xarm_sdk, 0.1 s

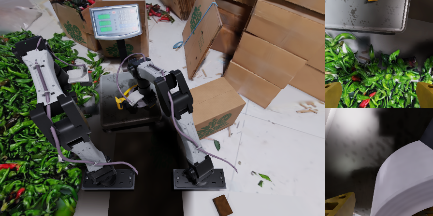R 372 47 123, -3 -1 -100, 73 68 -3, 48. L 281 311 330, 18 -10 -98, -95 -26 -15, 77. Camera -190 -34 934, 54 0 -84, 0 -100 0
right.set_servo_cartesian([372.3, 47.0, 123.4, -178.4, -0.7, 133.0])
right.set_gripper_position(430)
left.set_servo_cartesian([280.8, 310.7, 330.2, -171.4, -8.4, -76.0])
left.set_gripper_position(694)

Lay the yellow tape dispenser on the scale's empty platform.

right.set_servo_cartesian([373.9, 45.9, 171.9, -178.6, 0.1, 133.1])
right.set_gripper_position(434)
left.set_servo_cartesian([280.6, 310.7, 330.3, -171.5, -8.3, -76.0])
left.set_gripper_position(685)
